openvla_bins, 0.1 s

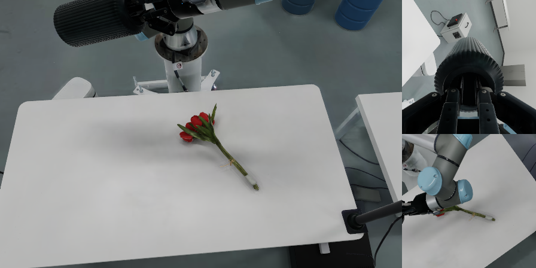R -144 -262 609, -87 -1 49, -33 -72 -61, 19. Camera 976, 1 -44 -90

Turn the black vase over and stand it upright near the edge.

128 128 128 124 141 122 116
